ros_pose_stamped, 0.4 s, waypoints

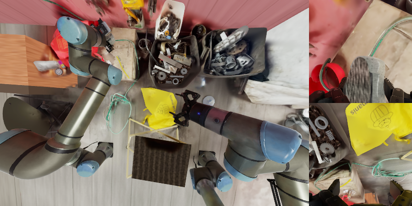R 511 -64 342, 15 59 -79, -97 26 1, 88. L 873 365 181, 42 12 -90, -71 -57 -41, 65. Camera 548 17 767, -10 3 -100, 7 -100 -3
right_pose: {position: {x: 0.5114, y: -0.0637, z: 0.3424}, orientation: {x: -0.576, y: 0.750, z: 0.200, w: 0.255}}
right_gripper: {position: 0.0876}
left_pose: {position: {x: 0.8728, y: 0.3649, z: 0.1813}, orientation: {x: -0.870, y: 0.439, z: -0.165, w: 0.152}}
left_gripper: {position: 0.0649}

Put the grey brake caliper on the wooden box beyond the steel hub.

right_pose: {position: {x: 0.5113, y: -0.0638, z: 0.3424}, orientation: {x: -0.578, y: 0.749, z: 0.202, w: 0.254}}
right_gripper: {position: 0.0875}
left_pose: {position: {x: 0.8757, y: 0.3683, z: 0.1570}, orientation: {x: -0.871, y: 0.436, z: -0.167, w: 0.153}}
left_gripper: {position: 0.0244}
